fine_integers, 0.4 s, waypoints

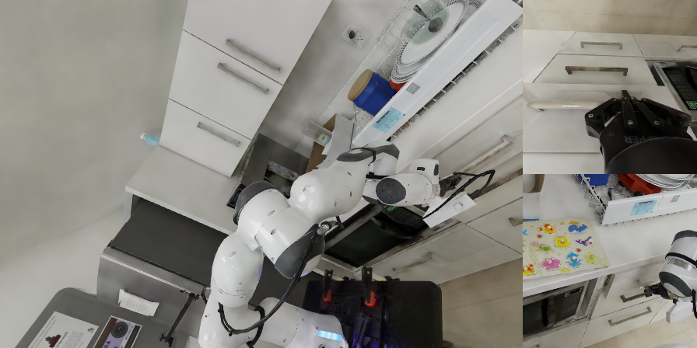R 534 -263 -135, 52 15 -84, -29 96 -1, 0. Camera -26 -774 567, 49 86 -16, 31 -34 -89
53378,-26279,-13535,-3764,25422,1000,0

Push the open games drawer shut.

57005,-26268,-13315,-3403,25123,1134,25
